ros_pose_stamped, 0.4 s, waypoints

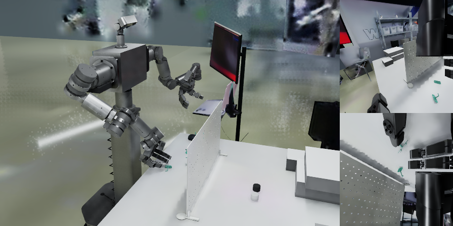R 261 5 42, 86 7 -50, -6 -97 -23, 41, tips -108 -47 145, -120 -89 145, -98 -108 146, -51 -80 42, -35 -101 42. L 338 444 340, 92 0 -39, 14 -94 32, 168, tips -105 4 160, -204 187 112, -182 211 113, -47 84 41, -29 104 40. Camera 898 -1679 1015, -32 88 -34, 94 34 0
right_pose: {position: {x: 0.2606, y: 0.0055, z: 0.0416}, orientation: {x: -0.863, y: 0.085, z: -0.491, w: 0.087}}
right_gripper: {position: 0.0415}
right_thumb: {thumb_x: -0.1077, thumb_y: -0.0470, thumb_z: 0.1455}
right_index: {index_x: -0.1200, index_y: -0.0892, index_z: 0.1454}
right_middle: {middle_x: -0.0978, middle_y: -0.1080, middle_z: 0.1463}
right_ring: {ring_x: -0.0509, ring_y: -0.0796, ring_z: 0.0425}
right_little: {little_x: -0.0346, little_y: -0.1012, little_z: 0.0420}
left_pose: {position: {x: 0.3377, y: 0.4443, z: 0.3398}, orientation: {x: 0.819, y: 0.147, z: 0.546, w: 0.096}}
left_gripper: {position: 0.1680}
left_thumb: {thumb_x: -0.1049, thumb_y: 0.0040, thumb_z: 0.1602}
left_index: {index_x: -0.2044, index_y: 0.1867, index_z: 0.1121}
left_middle: {middle_x: -0.1820, middle_y: 0.2115, middle_z: 0.1125}
left_ring: {ring_x: -0.0465, ring_y: 0.0835, ring_z: 0.0411}
left_little: {little_x: -0.0288, little_y: 0.1038, little_z: 0.0398}

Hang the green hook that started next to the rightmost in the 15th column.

right_pose: {position: {x: 0.2619, y: 0.0051, z: 0.0373}, orientation: {x: -0.862, y: 0.084, z: -0.492, w: 0.087}}
right_gripper: {position: 0.0399}
right_thumb: {thumb_x: -0.1076, thumb_y: -0.0478, thumb_z: 0.1448}
right_index: {index_x: -0.1198, index_y: -0.0890, index_z: 0.1453}
right_middle: {middle_x: -0.0976, middle_y: -0.1078, middle_z: 0.1462}
right_ring: {ring_x: -0.0512, ring_y: -0.0798, ring_z: 0.0419}
right_little: {little_x: -0.0348, little_y: -0.1013, little_z: 0.0414}
left_thumb: {thumb_x: -0.1049, thumb_y: 0.0043, thumb_z: 0.1601}
left_index: {index_x: -0.2041, index_y: 0.1865, index_z: 0.1124}
left_middle: {middle_x: -0.1817, middle_y: 0.2112, middle_z: 0.1129}
left_little: {little_x: -0.0290, little_y: 0.1039, little_z: 0.0392}
